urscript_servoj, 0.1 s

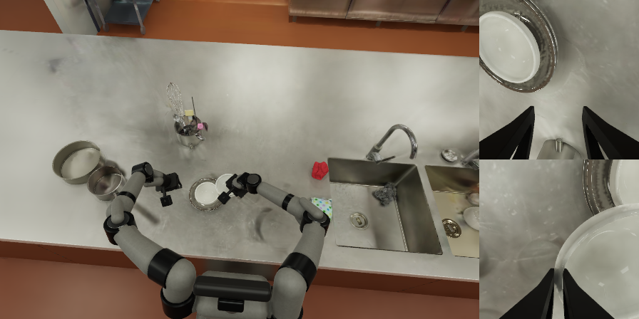R joints -61 20 -71 -85 -24 6 -69, 479 24 138, 7 9 -99, 65 75 11, 8. L joints -64 54 -68 -64 -68 -57 -2, 474 305 166, 20 -32 -93, -15 93 -35, 42. Camera -93 -19 1336, 53 3 -84, 6 -100 1
servoj([-1.0671, 0.3518, -1.2370, -1.4810, -0.4137, 0.1012, -1.2068]) # right
rq_move(234) # right
servoj([-1.1169, 0.9340, -1.1865, -1.1228, -1.1882, -0.9959, -0.0371]) # left
rq_move(136) # left

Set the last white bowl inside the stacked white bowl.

servoj([-1.0578, 0.2166, -1.2491, -1.4571, -0.4334, 0.2024, -1.2374]) # right
rq_move(255) # right
servoj([-1.1188, 0.9237, -1.1805, -1.1127, -1.1927, -1.0067, -0.0386]) # left
rq_move(135) # left
